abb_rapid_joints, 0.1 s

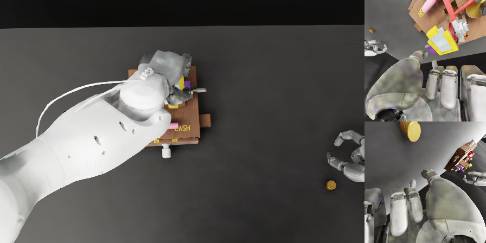R joints 101 -62 -71 88 -23 -41 20, 380 -389 41, 29 51 -81, -70 69 18, 27, tips -49 -74 195, -45 -108 194, -23 -75 100, -5 -78 94, 15 -85 83. L joints 101 -12 -33 70 -60 -2 -24, 551 -46 156, 1 -25 -97, 100 -3 2, 25, tips -42 80 195, -40 113 194, -17 77 102, 2 78 96, 21 80 84. Camera 260 -6 1026, 23 -3 -97, -11 -99 0
T_ROB_R: MoveAbsJ [100.8,-61.8,-71.3,88.5,-22.7,-41.4,20.4], vmax, fine, tool0;
T_ROB_R: g_MoveTo 27.3;
T_ROB_R: Set_thumb [-49.3,-73.8,195.1];
T_ROB_R: Set_index [-44.7,-107.7,193.8];
T_ROB_R: Set_middle [-23.3,-75.0,99.7];
T_ROB_R: Set_ring [-4.6,-78.2,94.3];
T_ROB_R: Set_little [15.0,-85.1,83.4];
T_ROB_L: MoveAbsJ [101.0,-12.2,-33.5,69.7,-59.7,-2.3,-24.4], vmax, fine, tool0;
T_ROB_L: g_MoveTo 25.0;
T_ROB_L: Set_thumb [-41.7,80.1,194.9];
T_ROB_L: Set_index [-40.0,112.8,194.4];
T_ROB_L: Set_middle [-17.0,76.6,102.1];
T_ROB_L: Set_ring [1.9,78.5,95.6];
T_ROB_L: Set_little [21.5,80.2,84.4];

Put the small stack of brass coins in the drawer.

T_ROB_R: MoveAbsJ [103.6,-63.8,-79.1,90.2,-32.6,-47.7,25.4], vmax, fine, tool0;
T_ROB_R: g_MoveTo 29.9;
T_ROB_R: Set_thumb [-49.0,-74.5,194.9];
T_ROB_R: Set_index [-44.5,-107.1,193.6];
T_ROB_L: g_MoveTo 27.3;
T_ROB_L: Set_thumb [-41.3,80.8,194.7];
T_ROB_L: Set_index [-39.8,112.3,194.2];
T_ROB_L: Set_middle [-16.9,76.5,102.2];
T_ROB_L: Set_little [21.4,80.2,84.3];
